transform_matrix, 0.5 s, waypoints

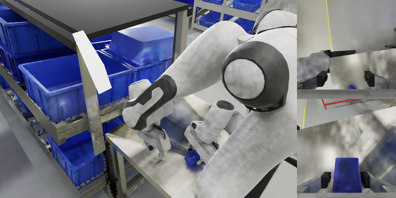R 208 122 37, 13 35 -93, 94 -34 0, 57. L 279 300 155, -42 7 -90, 89 -16 -43, 72. Camera -106 695 843, 58 -54 -61, -68 -73 0
right matrix: 0.316 0.940 0.127 0.208 0.872 -0.341 0.352 0.122 0.374 -0.001 -0.927 0.037; gripper: 0.057
left matrix: 0.176 0.890 -0.421 0.279 0.984 -0.160 0.074 0.300 -0.001 -0.427 -0.904 0.155; gripper: 0.072

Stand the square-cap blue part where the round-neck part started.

right matrix: 0.316 0.940 0.127 0.210 0.871 -0.340 0.354 0.127 0.376 -0.001 -0.927 0.037; gripper: 0.000
left matrix: 0.181 0.889 -0.422 0.279 0.984 -0.162 0.079 0.300 0.002 -0.429 -0.903 0.155
